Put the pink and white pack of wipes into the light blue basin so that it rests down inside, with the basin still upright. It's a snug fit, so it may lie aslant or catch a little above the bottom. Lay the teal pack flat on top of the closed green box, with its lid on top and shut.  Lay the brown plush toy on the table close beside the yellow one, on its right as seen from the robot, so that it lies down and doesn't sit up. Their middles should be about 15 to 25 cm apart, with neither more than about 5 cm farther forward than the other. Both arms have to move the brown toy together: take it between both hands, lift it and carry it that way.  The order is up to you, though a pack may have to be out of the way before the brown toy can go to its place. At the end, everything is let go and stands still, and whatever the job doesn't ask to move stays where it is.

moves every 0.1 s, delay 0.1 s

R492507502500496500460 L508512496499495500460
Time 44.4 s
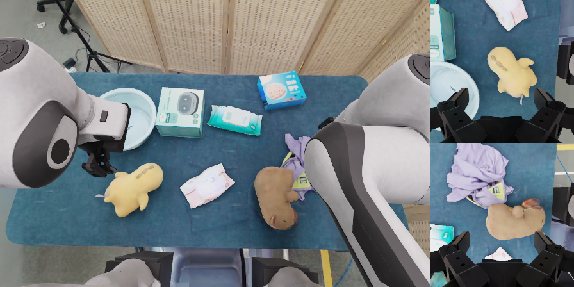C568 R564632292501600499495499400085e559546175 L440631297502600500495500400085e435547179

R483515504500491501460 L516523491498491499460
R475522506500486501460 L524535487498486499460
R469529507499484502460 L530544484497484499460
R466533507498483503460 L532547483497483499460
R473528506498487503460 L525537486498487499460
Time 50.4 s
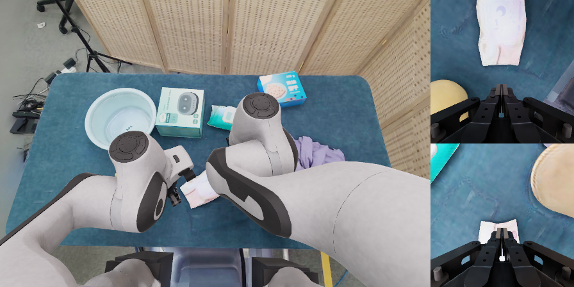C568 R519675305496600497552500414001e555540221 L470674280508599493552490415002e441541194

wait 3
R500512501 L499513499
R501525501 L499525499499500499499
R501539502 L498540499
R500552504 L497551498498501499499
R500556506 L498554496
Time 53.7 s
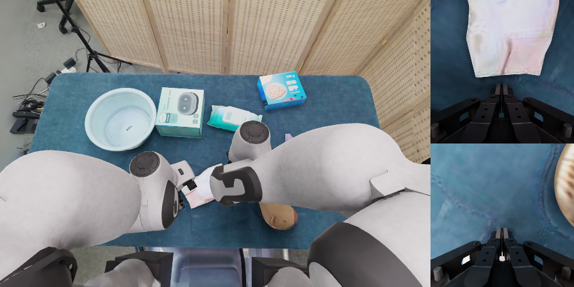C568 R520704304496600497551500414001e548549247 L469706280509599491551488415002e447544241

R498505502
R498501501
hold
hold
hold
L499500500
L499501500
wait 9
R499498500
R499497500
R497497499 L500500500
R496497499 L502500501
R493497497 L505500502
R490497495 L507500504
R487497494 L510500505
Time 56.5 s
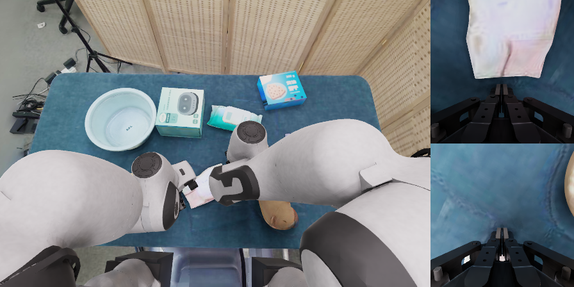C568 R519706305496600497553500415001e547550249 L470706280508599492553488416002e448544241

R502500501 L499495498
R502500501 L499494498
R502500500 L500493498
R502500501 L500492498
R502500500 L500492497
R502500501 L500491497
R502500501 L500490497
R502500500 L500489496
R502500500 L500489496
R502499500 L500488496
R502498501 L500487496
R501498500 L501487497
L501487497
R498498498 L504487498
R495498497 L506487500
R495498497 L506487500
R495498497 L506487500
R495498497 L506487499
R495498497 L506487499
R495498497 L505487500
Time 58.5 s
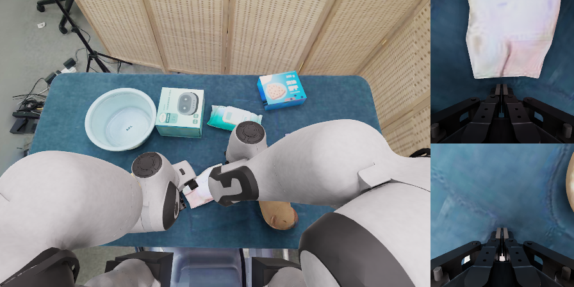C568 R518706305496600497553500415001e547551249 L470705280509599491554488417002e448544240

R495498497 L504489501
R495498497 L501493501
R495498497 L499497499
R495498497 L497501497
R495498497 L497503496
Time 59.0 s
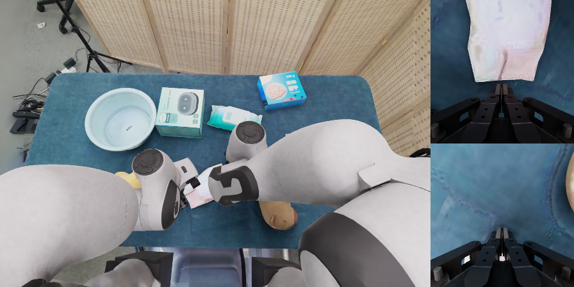C568 R518706305496600497553500415001e547551249 L472702281509599492553488416002e447542235

R495498497 L498503497
R495498497 L500502500
R495498497 L501502502
R495498497 L501501502
R495498497 L501501502
R495498497 L500502502
R495498497 L500502502
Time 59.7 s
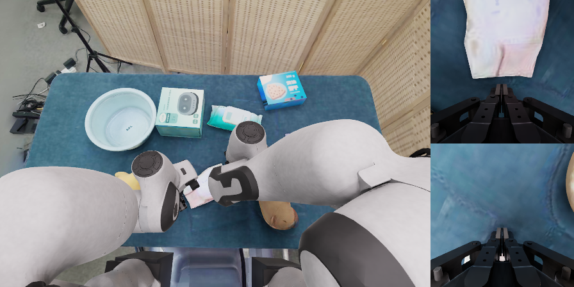C568 R518706305496600497553500415001e547551249 L471702279509599491553488416002e447542235

R495498497 L500502501
R495498497 L500502501
R495498497 L500502500
R495498497 L500502500
R495498497 L500502500
R495498497 L500502500
R495498497
R495498497
R495498497
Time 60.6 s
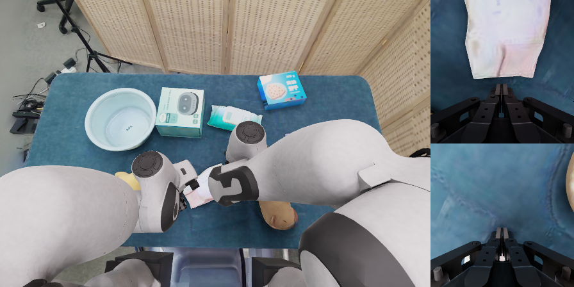C568 R518706305496600497553500415001e547551249 L471702280508599492553489416002e447542236

R495498497
R495498497
R495498497 L501499502
R498498498 L501501502
R501498500 L501502503
R503497501 L500504503499501499499
R503496501 L500505503
R503495501 L499507503
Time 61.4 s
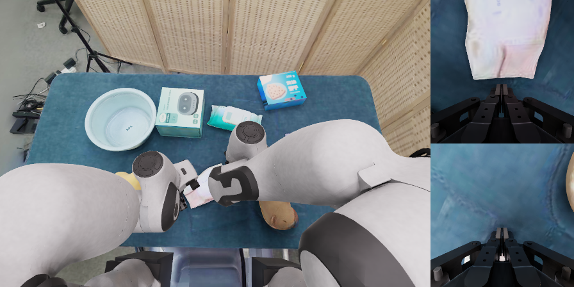C568 R518706305496600497553500415001e547551249 L471703280509599492553488416002e447543237

R503495501 L498506504
R503495501 L498506504
R503495501 L497504504
R503495501 L497503503
R503495501 L497501503
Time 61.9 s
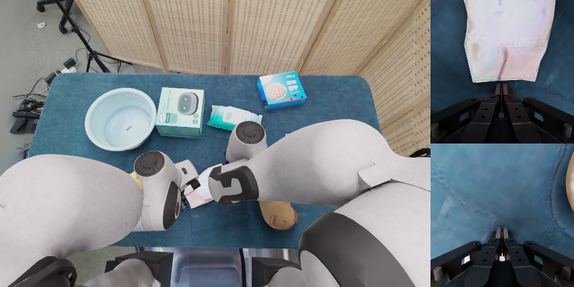C568 R518706305496600497553500415001e547551249 L472705280509599491553488416002e448544239

R503495501 L497501503
R503495501 L497500503
R503495501 L497500503
R503495501 L497500502
R503495501 L498500501
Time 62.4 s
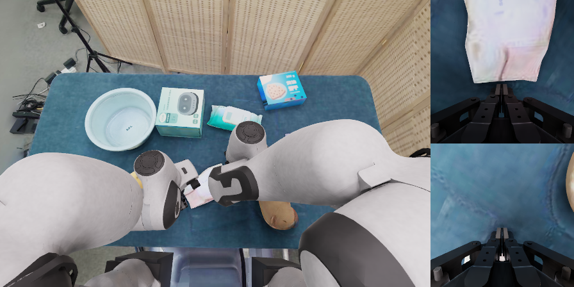C568 R518706305496600497553500415001e547551249 L471705281509599491552488415002e448544240

R503495501
R503495501
R503495501
R503495501
R503495501
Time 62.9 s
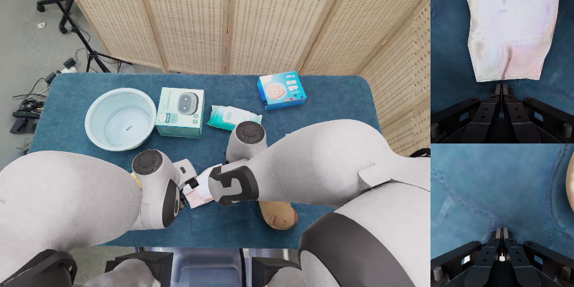C568 R518706305496600497553500415001e547551249 L470705281509599491552488415002e447544240

R503495501
R503495501
R503495501
R503495501
R503493501
R503492501
R503491501
R503489501
R503489501
R503489501
R503490499
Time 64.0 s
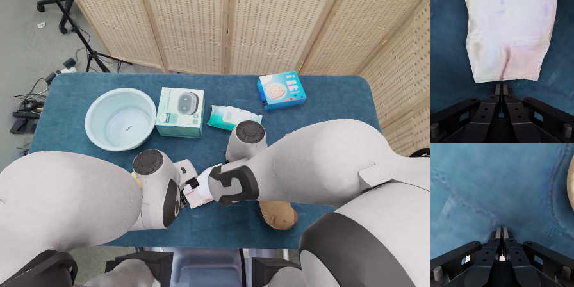C568 R518706305496600498553500415001e547550249 L471705281509599491552487415002e448544240

R504490497
R503491496
R502491496
R501493496
R500496495
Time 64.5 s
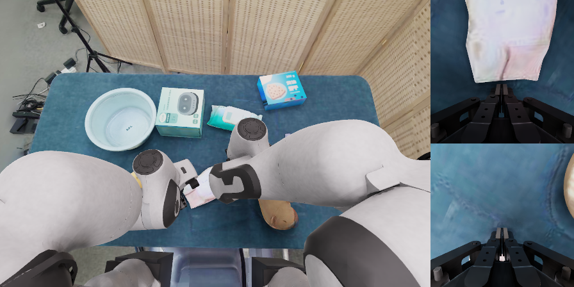C568 R519704306496600497552500415001e548550248 L471705281509599491552487415002e448544240

R500500495
R500502496
R500502498
hold
R499501502
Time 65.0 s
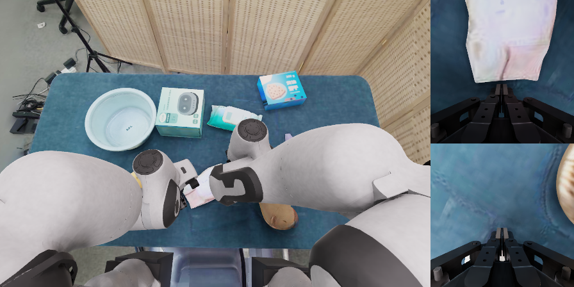C568 R519703305497600497552499415001e548549246 L471705281509599491552487415002e448544240

R499501502
R499501502
R499501502
R499501502
R499501502
R499501502
R499501501
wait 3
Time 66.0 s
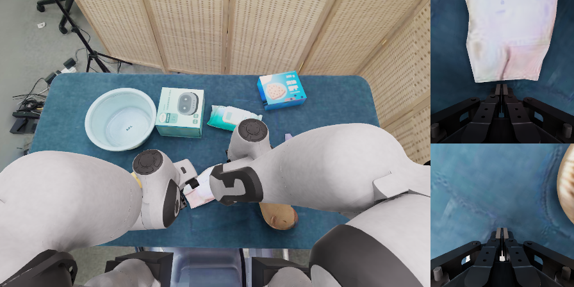C568 R519703305496600497552500414001e548549246 L471705281509599491552487415002e448544240

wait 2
R498504500 L500500500
R496506499
R495508498 L500501500
R495510498
R495509498 L500502500
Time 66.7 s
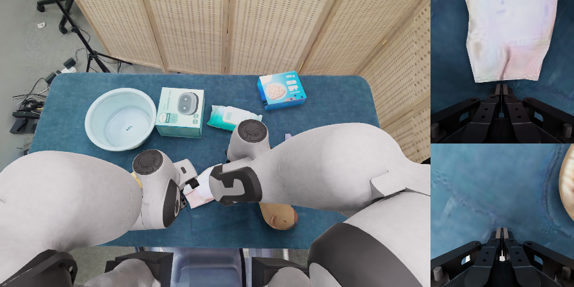C568 R519704305496600498552500415001e548549247 L471705281509599491552487415002e448544240

R496508499 L500502500
R496506500 L500503500
R497505500 L500503500
R497504501 L500503501
R496503501 L500503501
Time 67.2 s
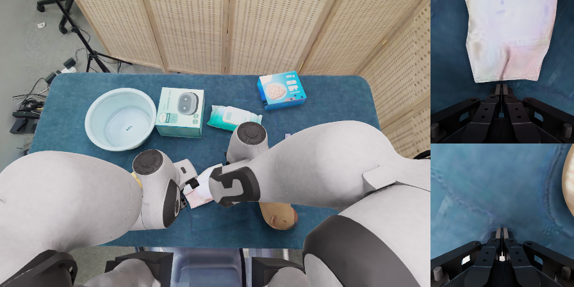C568 R519706304496600497552500415001e547550248 L471705281509599491552487415002e448544240

R497502501 L500503501
R496502501 L500503501
R497502501 L500503501
R497502501 L500503501
R498502501 L500503501
R499502501 L500503501
L500502501
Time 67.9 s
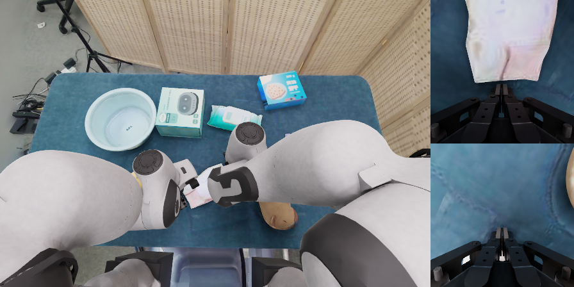C568 R518706304496600497553500415001e547550249 L471705281509599491552487415002e448544241

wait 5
R500500501
R500499501
L500499501
L501499501
R498499500 L503499502
R496499499 L505499503
R494499497 L507499504
R491499496 L509499505
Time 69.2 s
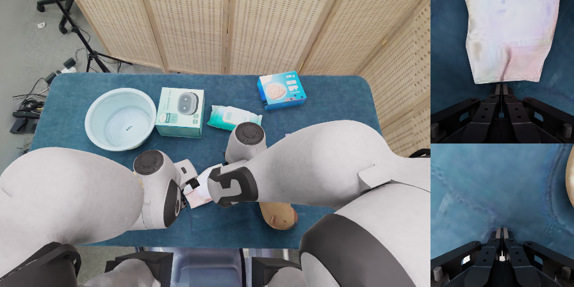C568 R518706304496600497552500415001e547550249 L471706281509599491552487416002e448544242

R488499494 L511499506
R486499493 L512500504
R486499493 L512501502
R488499493 L512500502
R488499494 L512500502
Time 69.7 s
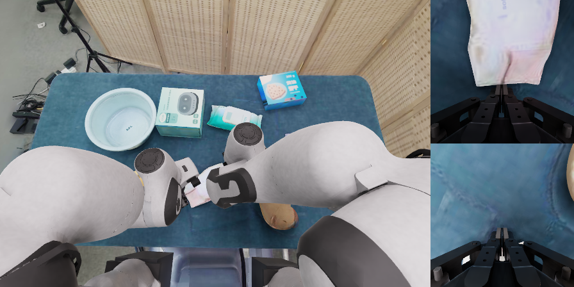C568 R517706304496600497552500414001e546550248 L472705283510599491552488415002e448544242

R488499494 L512500502
R488499494 L512500502
R489499494 L512500502
R489499494 L512500502
R489499494 L512500502
R489499494 L512500502
R486499492 L514501503
R484499491 L516501504
R482499490 L518501505
R480499489 L521501506
R480499489 L521501506
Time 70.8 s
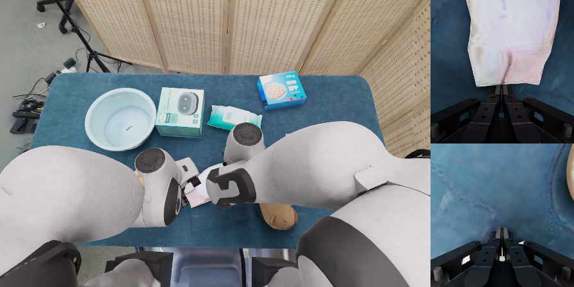C568 R517706304496600497552500414001e546550248 L472705283509599491551488415002e448544242

R480499489 L520501506
R480499489 L520501506
R480499489 L520501506
R480499489 L520501506
R480499489 L520501506
R480499489 L520501506
R480499489 L520501506
R480492489 L520494506
R480485489 L520487506500500499499
R480473489 L520475506
R480461489 L520463506
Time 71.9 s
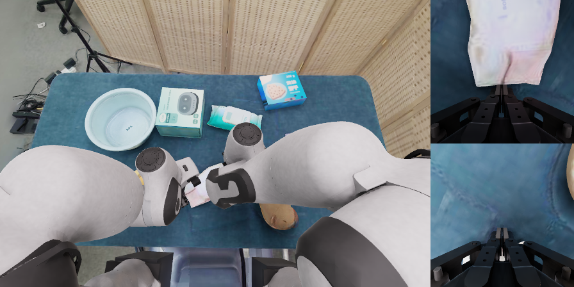C568 R516706304496600498551500414001e546550247 L472705282509599490552487415002e447544240

R481443488 L520444507
R481429488 L520428509503501500499
R480420488 L517417510505501500499
R479436485 L516431510506501500499
R477437484 L512430509507501500499
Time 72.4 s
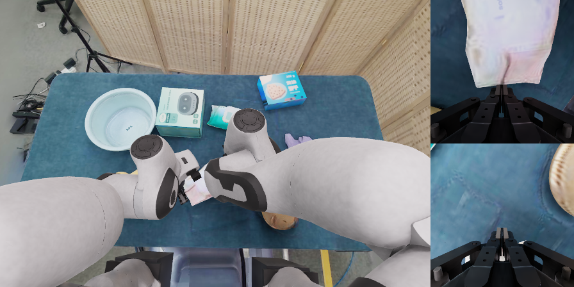C568 R517690306497600498552499414001e550544236 L473691283510599487552483416002e444540224

R467443487498500503499 L501435515506502500499
R458444493496502504499 L491434522505503500499
R450455499496504504499 L482445531505504500499
R446466503496506504499 L478456537505506499499
R445478503495507504499 L476467538504508498499
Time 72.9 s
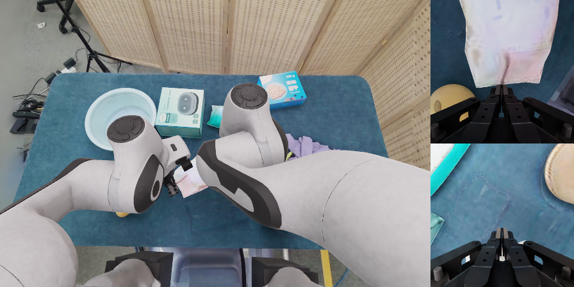C568 R511671310495600499550502413001e553540224 L467673287510599490550486414002e440540203

R453489497495506504499 L485477531502507498499
R452497499494505504499 L485484531502506499499
R451501501494505504499 L484489533502507499499
R447502505494506504499 L481492536502507500499
R452502502494505503499 L487493532501506499499
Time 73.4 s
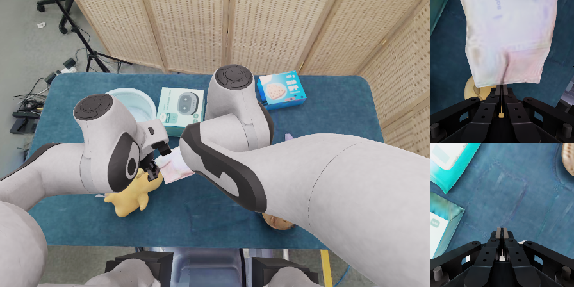C568 R500666316491600499543503410001e551542228 L454668297510599492543489411002e439539204

R450501504494505503499 L485495534501506500499
R448500505495506504499 L484495535502507500499
R445498508495506505499 L480495538503508500499
R451497504495505504499 L487495532502506500499
R449497505495505504499 L486496532502506500499
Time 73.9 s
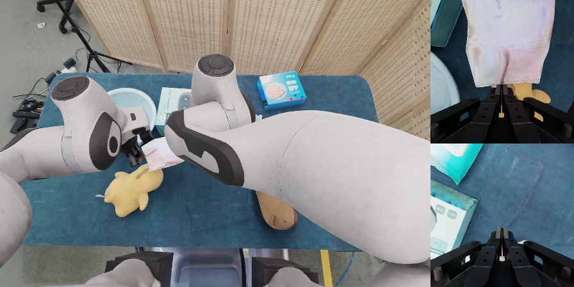C568 R489668323488599497537502407001e547545237 L442667307510599494537490408002e438539213

R448496506495505505499 L485497533502507500499
R444495509496506505499 L481497536502508500499
R450494505496505505499 L488498530502507500499
R448494507496505505499 L487499531502507501499
R447494508496505505499 L486499531501507501499
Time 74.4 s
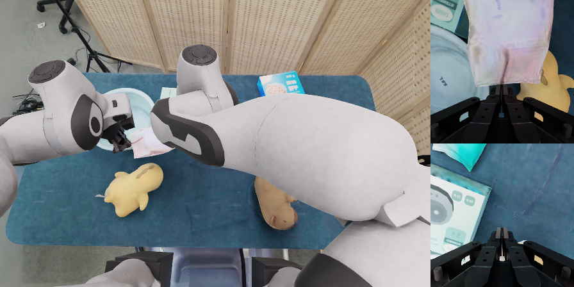C568 R479669330484599497530502405001e543549244 L431667317510599496531493405002e435539222

R444492511496506506499 L483499534501508501499
R449491507496505505499 L489499528501507501499
R448491509496505506499 L488499529501507501499
R447491510497505506499 L487500530500507501499
R443490513497506506499 L483499532501508501499
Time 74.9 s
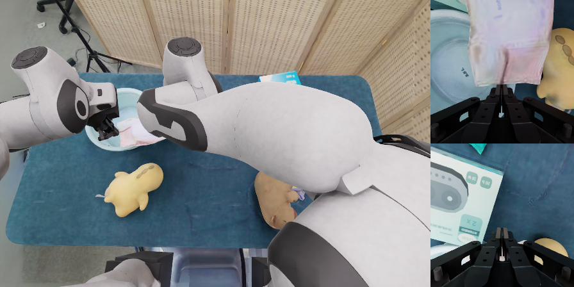C568 R468670336481598496524501403001e539554251 L419667327509600498525496403002e433540230

R449489510497505506499 L490500527500507501499
R448491511497505506499 L489503527500507500499
R447493513497506506499 L488505528500507500499
R446493514497506507499 L486506530500508500499
R446495516498505506499 L487509528500506500499
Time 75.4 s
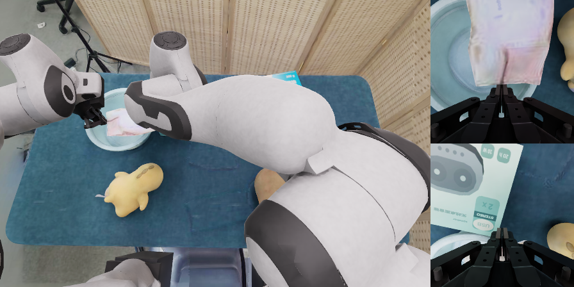C568 R457671342478597496518500402001e534561257 L407667338507600501518500402002e430543239

R450497516498503505499 L491511525500504500499
R455496515498502504499 L497512521
R460494513499501503499 L503511517
R468490509499501503499 L510507512
R471488508 L513505510
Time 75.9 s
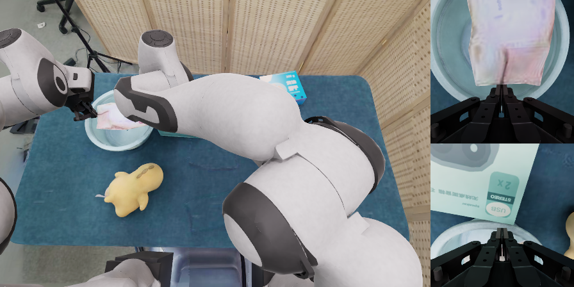C568 R446676348475597495515499401001e529569263 L397671345505600502514501401002e427547248

R474486506 L516504508
R474486506 L516504507499501497499
R474486505 L516504507499501497499
R474487506 L516505507499500497499
R475487506 L517506507499500497499
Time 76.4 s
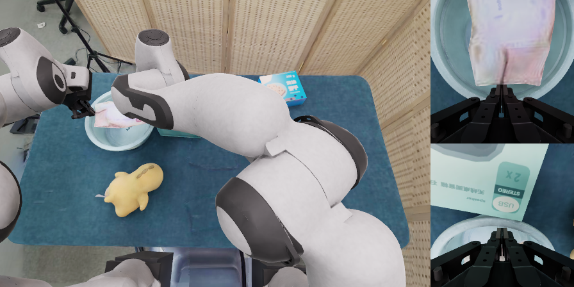C568 R443678350475597495514498401001e527573266 L394672348505600502514501401002e426548251

R476487506 L518505507499500497499
R478485504 L520504506499501497499
R480483503 L522502504499501497499
R482482502 L524500503499501497499
R483481501 L525500502499500497499
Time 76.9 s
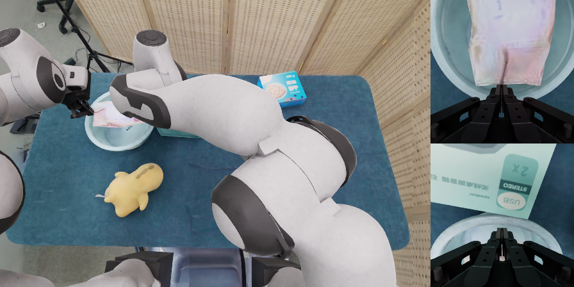C568 R441680351474596494514498401001e525576267 L392674349504600502514501401002e425549253

R483480501 L525499502499500497499
R483480501 L525499502499500496499
R483481501 L525499502499500496499
R483481501 L525500501499500497499
R483481500 L525500501499500497499
R483481500 L525500501499500497499
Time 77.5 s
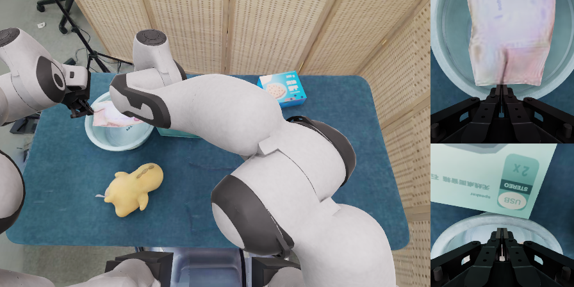C568 R441680352474596494514498401001e525576267 L392674349505600502514501401002e425550254

R484482500 L526503501499500497499
R485483501 L527507502499500497499
R487485501 L528513502499500497499
R488486502 L530519502499500497499
R489486502 L532525503499501497499
R490486503 L533527502499501497499
R489486502 L534527502499501497499
R488486502502500502499 L534526501499501497499
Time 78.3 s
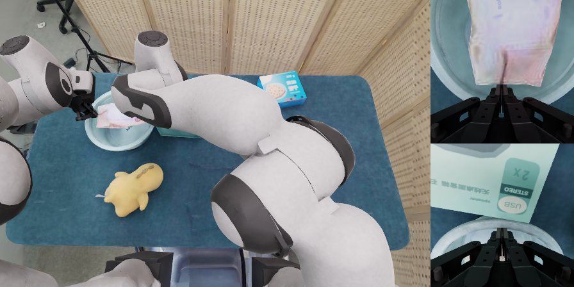C568 R442681352475597494514497401001e525576268 L393681350505600502514502401002e424552258

R486487502502500502499 L534523501499501497499
R486487501502499503499 L533519501499501497499
R484488501502499503499 L532516501499500497499
R483489501502499503499 L531512501499500497499
R483489501502499503499 L530506502500501497499
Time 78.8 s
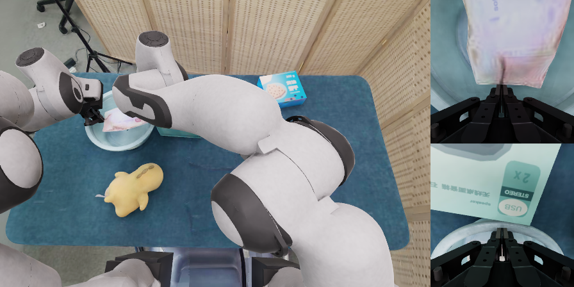C568 R443682352475597494514497401001e525577268 L394691350505600501514500401002e423556263

R482489501502499503499 L528504502
R480490502502499503499 L527503502
R480489502502499503499 L526501502
R480490502502499503499 L526502502
R480491501502499503499 L526502502
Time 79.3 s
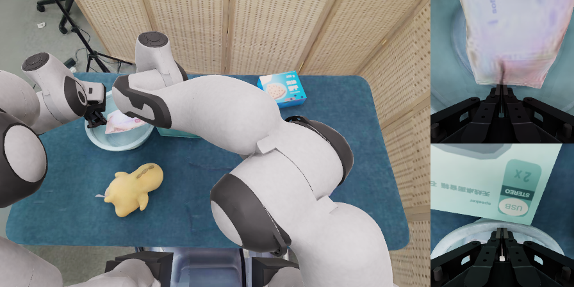C568 R442682352475597494514497401001e525577268 L395694350505600501514500401002e423557265

R480491501502500502499 L526502502
R480492500502500502499 L526502503
R481492500502500502499 L526500503
R482492501502500502499 L526497503
R483492501 L526495504
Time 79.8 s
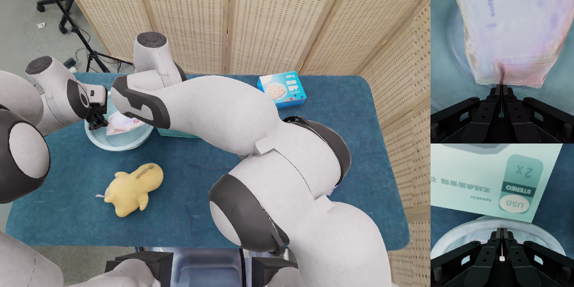C568 R441682352475597494514498401001e524577268 L395697349505600501514500401002e423558266

R483492501 L526493504
R483492501 L526493504
R483492501 L526493504
R484492501 L526493504
R484492501 L526493504
R491489502 L522494504
R498486502 L517496503
R504484502 L514498503
R509482503 L510499503
R514480502 L507500503
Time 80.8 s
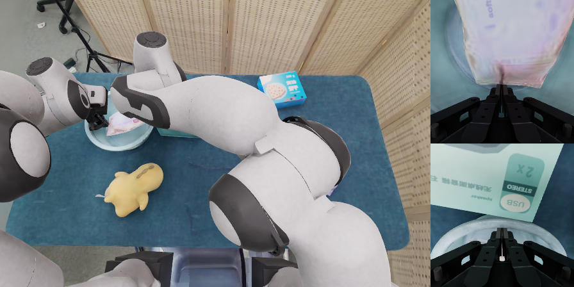C568 R441682353475597495514498401001e525577268 L395698349506600501514500401002e423559266

R518479500 L504500503
R523477499 L499500503
R526476498 L495501503
R523477497 L496496503
R518478497 L499492503
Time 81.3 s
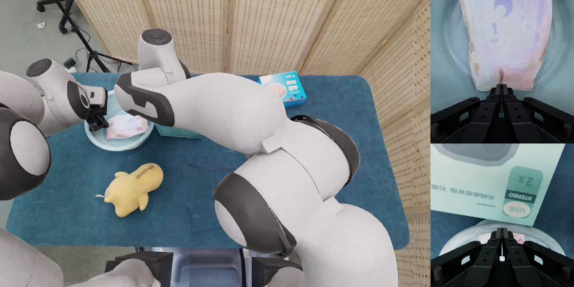C568 R445680354474597496513499401001e526575268 L394699349507600501513500401002e422559267

R513476496 L502479504
R510473495 L504467503
R509470495 L505454501
R510467495 L506443498
R511468494 L505444495
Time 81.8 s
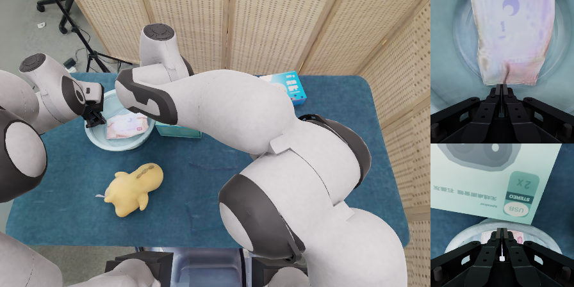C568 R446675354474596497513501401001e528572266 L393694351507600502513501401002e422558265

R511466494 L504442493
R511465494 L503442491
R511465494 L502445490497499501499
R526472496498502498540 L515457491497501502499
R541480498498505496540 L529469492497503502499
